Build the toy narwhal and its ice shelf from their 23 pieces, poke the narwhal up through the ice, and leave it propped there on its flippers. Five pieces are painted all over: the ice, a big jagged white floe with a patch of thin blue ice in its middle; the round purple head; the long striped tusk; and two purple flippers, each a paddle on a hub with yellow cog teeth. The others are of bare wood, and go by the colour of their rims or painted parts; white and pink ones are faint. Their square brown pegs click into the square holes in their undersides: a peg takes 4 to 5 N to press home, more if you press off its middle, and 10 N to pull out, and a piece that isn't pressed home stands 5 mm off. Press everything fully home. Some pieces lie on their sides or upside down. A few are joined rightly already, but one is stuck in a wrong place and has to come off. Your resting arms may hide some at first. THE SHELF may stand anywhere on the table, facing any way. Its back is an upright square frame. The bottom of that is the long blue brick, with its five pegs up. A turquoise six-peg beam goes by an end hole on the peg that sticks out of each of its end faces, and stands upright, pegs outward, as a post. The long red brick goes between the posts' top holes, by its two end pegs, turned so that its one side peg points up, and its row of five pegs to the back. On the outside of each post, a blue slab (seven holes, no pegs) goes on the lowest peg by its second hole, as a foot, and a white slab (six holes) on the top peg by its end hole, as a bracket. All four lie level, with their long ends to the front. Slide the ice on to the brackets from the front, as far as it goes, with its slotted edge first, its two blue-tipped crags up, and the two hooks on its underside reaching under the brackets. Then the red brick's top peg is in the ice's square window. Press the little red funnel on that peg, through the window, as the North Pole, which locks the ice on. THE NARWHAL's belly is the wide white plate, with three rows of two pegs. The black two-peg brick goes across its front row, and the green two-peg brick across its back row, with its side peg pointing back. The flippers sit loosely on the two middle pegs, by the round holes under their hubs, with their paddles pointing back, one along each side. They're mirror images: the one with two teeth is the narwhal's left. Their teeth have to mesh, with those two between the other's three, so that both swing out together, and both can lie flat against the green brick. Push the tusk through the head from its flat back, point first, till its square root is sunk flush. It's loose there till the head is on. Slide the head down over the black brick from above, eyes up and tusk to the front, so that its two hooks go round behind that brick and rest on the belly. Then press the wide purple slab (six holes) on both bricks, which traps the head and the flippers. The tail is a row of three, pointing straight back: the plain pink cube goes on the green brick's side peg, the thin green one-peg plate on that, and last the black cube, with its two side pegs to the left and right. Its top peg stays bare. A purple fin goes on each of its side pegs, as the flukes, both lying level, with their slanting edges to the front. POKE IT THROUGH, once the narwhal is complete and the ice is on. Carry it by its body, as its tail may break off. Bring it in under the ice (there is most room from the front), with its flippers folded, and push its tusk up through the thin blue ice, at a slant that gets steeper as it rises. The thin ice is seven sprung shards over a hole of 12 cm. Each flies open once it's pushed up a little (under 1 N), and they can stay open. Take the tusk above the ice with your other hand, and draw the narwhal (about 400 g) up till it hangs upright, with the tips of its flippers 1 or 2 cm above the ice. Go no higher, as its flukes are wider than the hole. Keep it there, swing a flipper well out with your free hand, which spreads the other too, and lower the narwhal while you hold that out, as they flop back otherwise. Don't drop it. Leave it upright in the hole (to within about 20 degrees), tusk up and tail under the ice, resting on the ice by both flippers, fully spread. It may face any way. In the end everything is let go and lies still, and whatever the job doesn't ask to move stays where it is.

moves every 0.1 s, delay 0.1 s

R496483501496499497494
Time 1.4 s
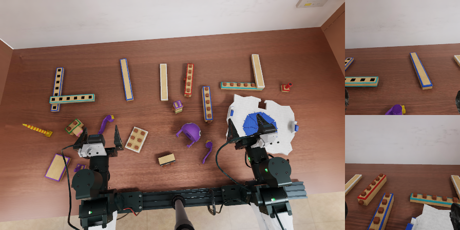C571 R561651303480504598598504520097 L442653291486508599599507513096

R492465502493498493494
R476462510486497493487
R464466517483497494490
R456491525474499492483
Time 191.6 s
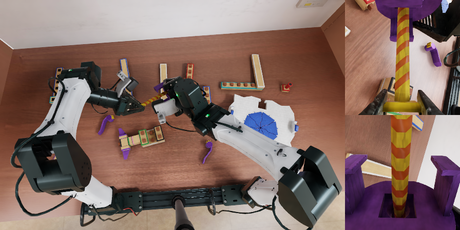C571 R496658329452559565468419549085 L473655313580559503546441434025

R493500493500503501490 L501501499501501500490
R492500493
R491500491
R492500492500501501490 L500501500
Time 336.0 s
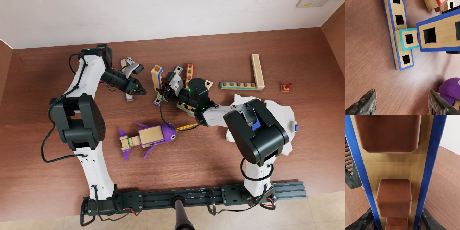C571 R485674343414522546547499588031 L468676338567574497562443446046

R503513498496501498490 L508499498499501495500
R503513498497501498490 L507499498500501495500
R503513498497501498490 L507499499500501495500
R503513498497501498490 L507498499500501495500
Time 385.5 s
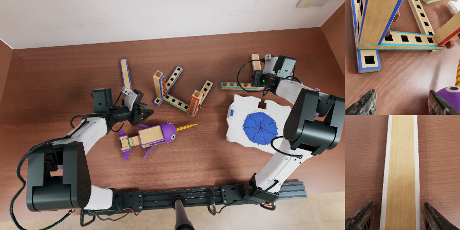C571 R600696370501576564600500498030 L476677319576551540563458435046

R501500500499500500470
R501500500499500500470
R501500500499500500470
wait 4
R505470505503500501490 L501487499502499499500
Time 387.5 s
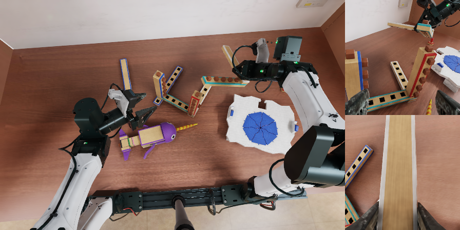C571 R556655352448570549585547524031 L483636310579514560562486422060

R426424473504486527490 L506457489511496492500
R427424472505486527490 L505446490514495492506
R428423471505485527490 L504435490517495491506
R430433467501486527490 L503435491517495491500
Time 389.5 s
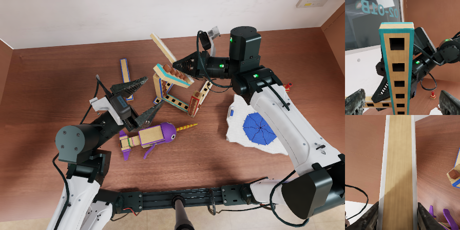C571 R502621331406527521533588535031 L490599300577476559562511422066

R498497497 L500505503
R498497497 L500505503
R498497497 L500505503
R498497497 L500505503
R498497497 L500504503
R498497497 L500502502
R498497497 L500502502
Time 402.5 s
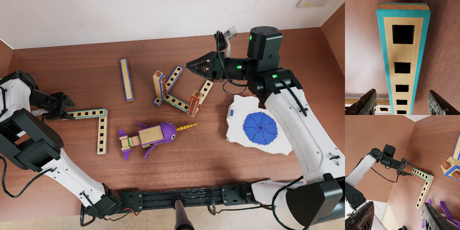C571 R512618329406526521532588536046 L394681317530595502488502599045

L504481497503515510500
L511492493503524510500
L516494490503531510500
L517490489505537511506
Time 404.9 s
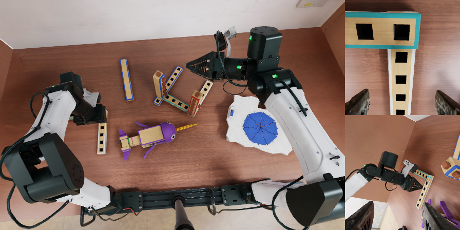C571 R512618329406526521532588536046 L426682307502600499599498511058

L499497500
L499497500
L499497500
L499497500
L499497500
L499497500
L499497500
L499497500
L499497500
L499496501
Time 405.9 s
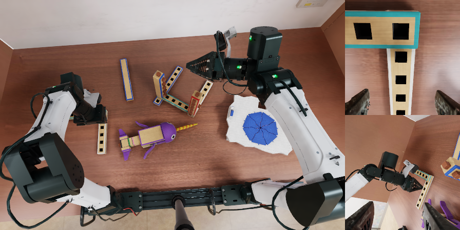C571 R512618329406526521532588536046 L426682307502600499599498510058

L499496501
L499496501
L499497501
L499497501
L496509500500500502500
L494519500500500503500
L494524497498500504500
L495525495497500503500
L496524495496500502500
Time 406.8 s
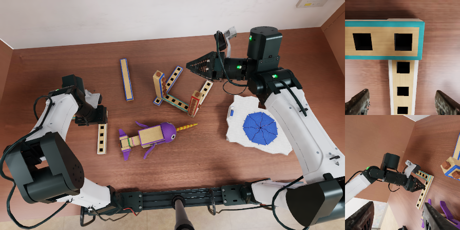C571 R512618329406526521532588536046 L425687308500600503600500510058

L498522494495500501500
L498519495496500501500
L498518496496500501500
L499517496496500501500
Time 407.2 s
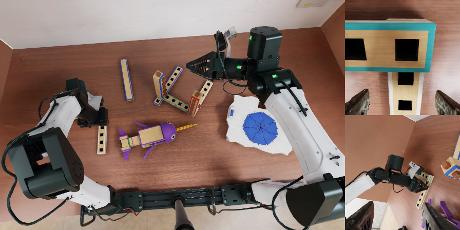C571 R512618329406526521532588536046 L425692308499600502600500510058

L499515496496500501500
L501511496497500499500
L503509497498500498500
L504508498498499497500
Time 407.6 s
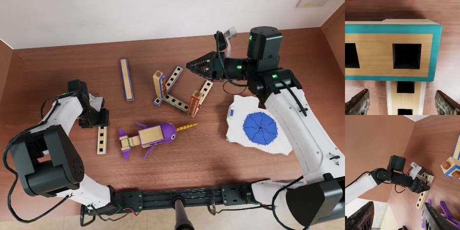C571 R512618329406526521532588536046 L425693308499600502600501510058

L503507498498499498500
L503507498498500498500
L503507498498500498500
L503507498498500498500
L503506498498500498500
L503506498498500498500
L502506498
L502506498
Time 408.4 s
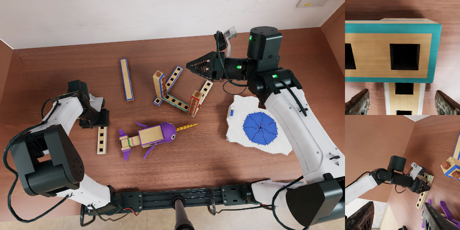C571 R512618329406526521532588536046 L426694308500600502600500510058

L502505498
L502505498
L502505499
L502505498
L502505499
L502505499
L502505498
L502505498
L502505498
L502505499498500499460
L501505499498499499460
L501504499498500499462
L501503499499499499470
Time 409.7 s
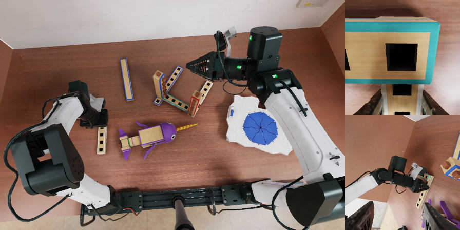C571 R512618329406526521532588536046 L426694308500600501600499509031

L501503499499499499470
L501503499499499499470
L501503499
L501503499
L501503499
L501503499
L501503499
L501503499
L501503499
L501503499
L501503499
L501503499
L501503500
L500503499
L501503499
R501484495503502499500 L496480505501501503490
R503468491505504499500 L491457511504502507490
R504465491506507498500 L502452505504512512490
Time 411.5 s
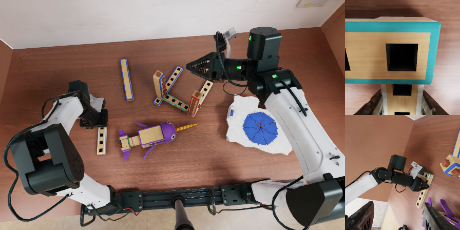C571 R512619328406528520534589532046 L427693306502600497600498510031

R505462493507510497500 L511452501505522518490
R506471494504512495507 L523448497506533523490
R508480496501514493507 L526448496506538526490
R509485498501515491507 L527449496506540529490
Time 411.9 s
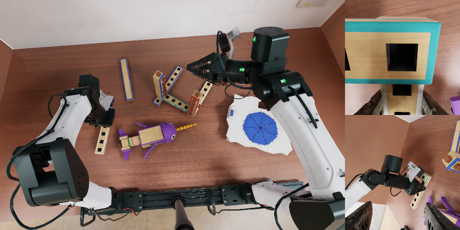C571 R513615324410534527541587528052 L438681305488599501597512481031

R510486499502515491500 L527450498506540530490
R511486499503514490505 L529443504510539530490
R512488499503514490500 L530435511514538529490
R512489499503514489505 L532433513515538529490
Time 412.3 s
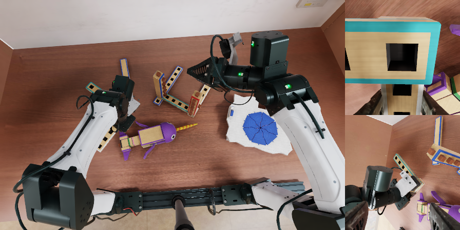C571 R515617322418546534553583518058 L454671303468594512573533440031

R513489499503514489500 L533433512515538528490
R513489499503513489505 L534442509512538529490
R513488498503513489500 L535448508510538529490
R513488497503513488500 L537447508511538529490
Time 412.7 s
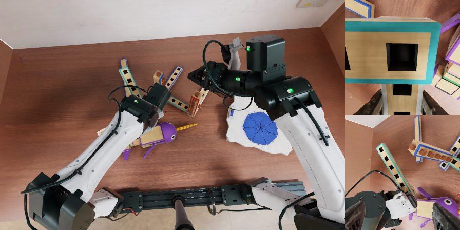C571 R517621320428558538565575509064 L470660302458584534531549418031

R513486496503513488500 L538446508512538528490
R512484497504513490500 L535448508512536526490
R512482498504513491500 L532448508511533524490
R509487501503512492500 L527452509511527521490
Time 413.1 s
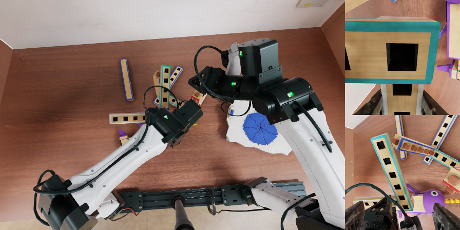C571 R519623316439568540575566501064 L484651301458573554485553417031

R507492506501511492500 L525456510512523517490
R506492507502510494500 L516462510511517512490
R505491507502508496500 L510465509510512509490
R505496506502506497500 L501477505507508507490
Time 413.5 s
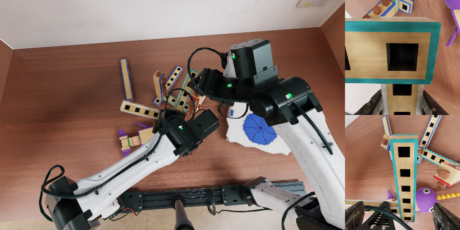C571 R519624316447574542580560495064 L491646301462566564461551424031

R504501506501505498500 L497488501504505506490
R503501506502504499500 L495491500503503504490
R503502506501504499500 L493492500503501504490
R503501505501503499500 L495489501504501502490
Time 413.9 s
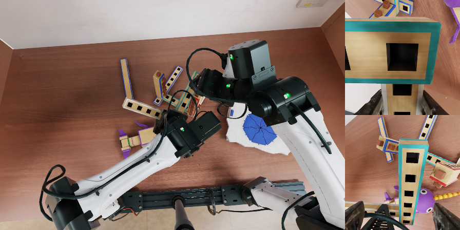C571 R520625316449574543580559493064 L492647301462566565456549425031

R503499505502503499500 L495488502505501502490
R502499504502503499500 L495488502505501502490
R503499504502503499500 L496487502505501501490
R502498504502503500500 L496486502505501501490
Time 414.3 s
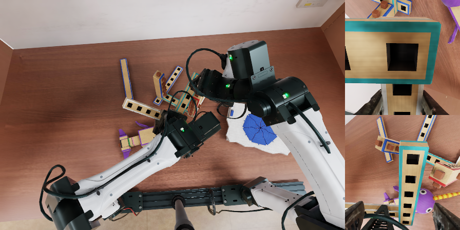C571 R520625316449575543580559493064 L491648300462566564455548424031

R503498505502503500500 L496486502505500501490
R503498505502503500500 L496486502505500501490
R503498504502503500500 L496486502505500501490
R503497504502503500500 L496486502505500501490
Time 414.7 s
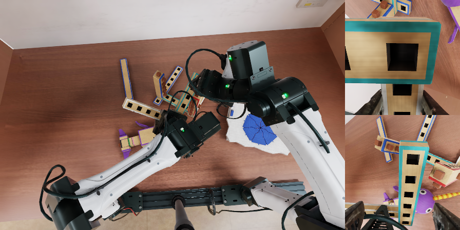C571 R520626316449575543580559493064 L491648300462566564455548424031

R503497504502503500500 L497486502505500501490
R503496504502503500500 L497486503506501501490
R503496504502503500500 L497486503506500500490
R503496504502503500500 L496485502505500501490
R504478504507504502500 L490470503511500500490
R506460503512504504500 L484455504517499499490
R505468503510504503500 L487462504514499499490
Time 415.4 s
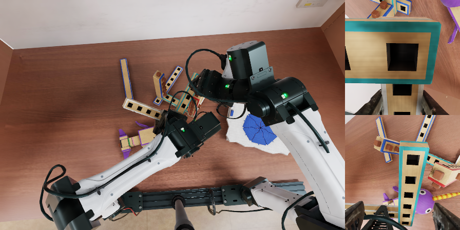C571 R520625316449574544580559493064 L491647301461565565455549425031

R504476502508503502500 L490472503511499500490
R502490503504502501500 L495484502506500501490
R501496503502502500500 L496489502505500501490
R501499503501501500500 L497491502504500502490
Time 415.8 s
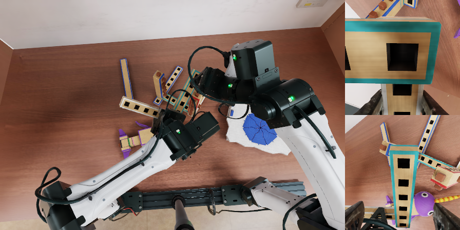C571 R520622316449572546580560494064 L490644301462563567456552427031

R501502503500501500500 L498493502503500502490
R500505503499501499500 L499495501502501502490
R500508503 L499494501502501501490
R500509503498501499500 L499494501502501500490
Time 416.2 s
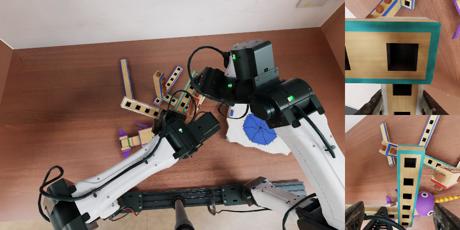C571 R520623317449573546580560493064 L491646301461564566455550426031

R500506503 L499493501
R500502503 L498491502503500501490
R501501502 L497489502504500501490
L497488502504500501490
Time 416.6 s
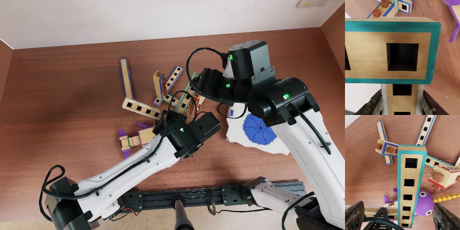C571 R520625317450574545580559493064 L491648300461566565455548425031

L496486502505500500490
L496486502505500500490
L496486502505500500490
L496486502505500500490
L496486502505500500490
L496486502505500500490
L496486502505500500490
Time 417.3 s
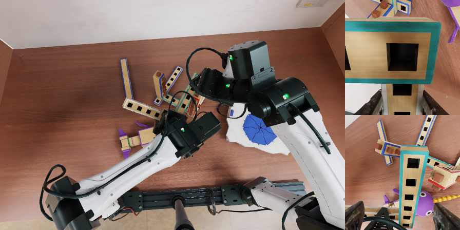C571 R520625317450574545580559493064 L491648300461566565455548424031

L496486502505500500490
L497486502505500500490
L497487502504500500490
L498490501503501500490
L499492501
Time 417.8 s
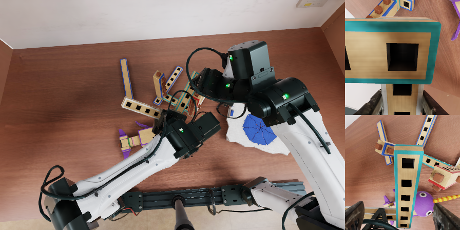C571 R520625317450574545580559493064 L491646301461564566455549426031

L499493501
L499494501
L500495501
L500495501
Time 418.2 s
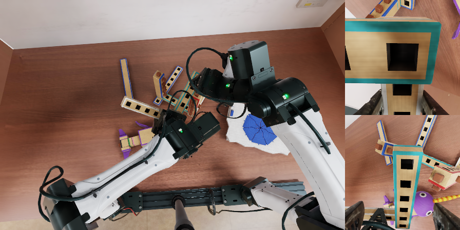C571 R520625317450574545580559493064 L490646301461564567454549426031

L500495501
L500495501
L500495501
L500495501
L500496501
L500497500
hold
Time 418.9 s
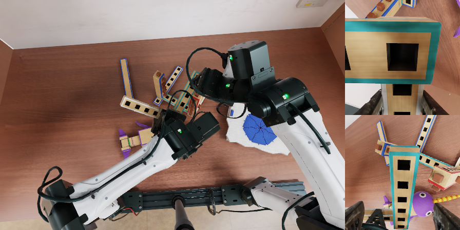C571 R520625317450574545580559493064 L490645301461563567454550427031

hold
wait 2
R495509505500501500500
R491516509500501501500
R491521509
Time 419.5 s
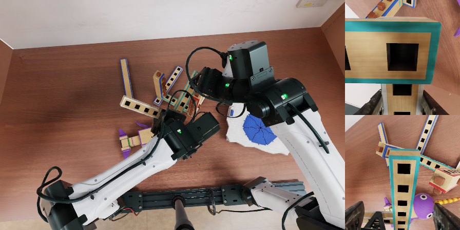C571 R519626319450572547580560493064 L490645301461563567454550427031

R491519506497501500500
R492515505
R492512504
R492511504
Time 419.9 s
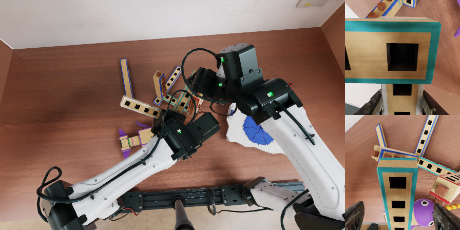C571 R517631322450573547579560491064 L490645301461563567454550427031

R492511503 L500500500
R493510503
R493510503 L500501500
R494510503
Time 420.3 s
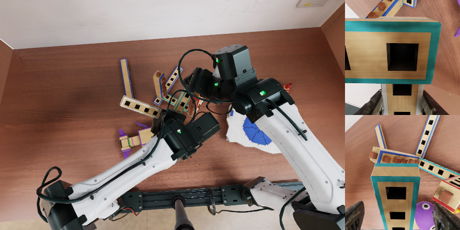C571 R515634323450573547579560491064 L490644301462563568454551427031

R494509502
R496506500
R496504499
R497503499
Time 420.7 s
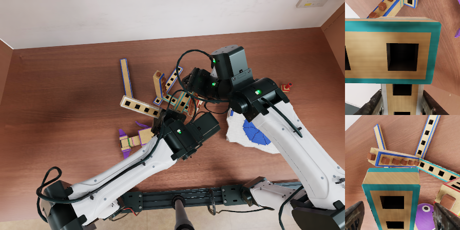C571 R515635324450573546579560490064 L490644301462563568454551427031

R497503499
R497503499
R497503499
R497503499
R498503500
R499502500
hold
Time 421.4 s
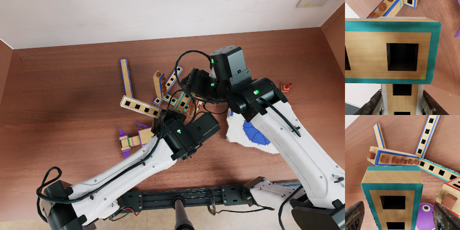C571 R514636323450574546580560490064 L490645301462563568454551427031

hold
R499500500500500500460
R499500500500500500460
R500500500500500500460
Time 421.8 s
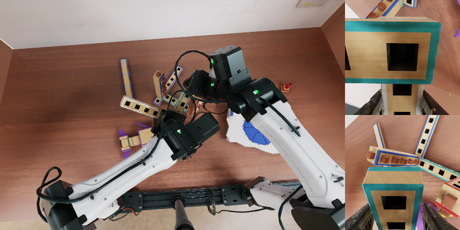C571 R514636323450574546580560490031 L490645301462563568454551427031

R500500500500500500469
R500500500500500500470
R500500500500500500470
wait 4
L500500500500500501516
L500500500500500501516
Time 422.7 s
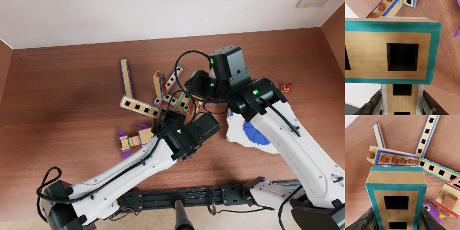C571 R514636323450574546580560490031 L490645301462563568454551427032

L500500500500500501514
hold
R499498500
R499498500
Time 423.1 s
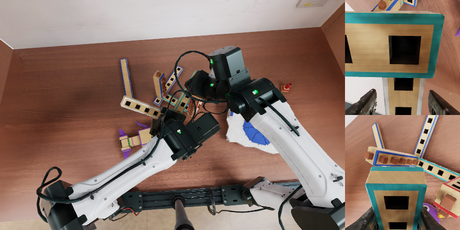C571 R514636324451574546580559490031 L490644301461562568454551427045

R499498500 L509478487502499498500
R499498500 L517455474505497496500
R504492496501498501490 L508445483508497492500
R509487493502497502490 L491452497509495490500
R510486493502497502490 L471460501503495494500
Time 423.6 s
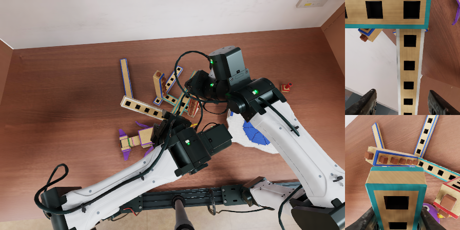C571 R514637323451574545580559490031 L492631293462561570454553429045

R510485493503497502490 L462456500500497494500
R510486494503498502490 L454451507501499495500
R511488495502498502490 L449451512501501496500
R512489494 L447467520499490493505
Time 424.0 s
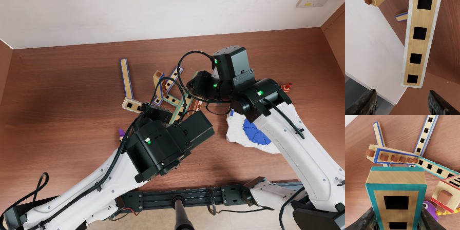C571 R516635322450574545580560492031 L476615295462560570463559429045

R512489494 L451482526497480488505
R511489494502498501490 L458496534497474481500
R511489494502498501490 L463502539500472476500
R511489494503498501490 L467509541502471472500
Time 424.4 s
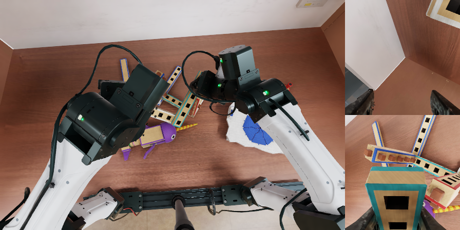C571 R518634322450574544580559491031 L457608304452565559494565424050

R511488494503499501490 L469513542504470470500
R511488494502499502490 L472521544505470469500
R511490494 L474525546505469468500
R511490495 L478532544504468468505
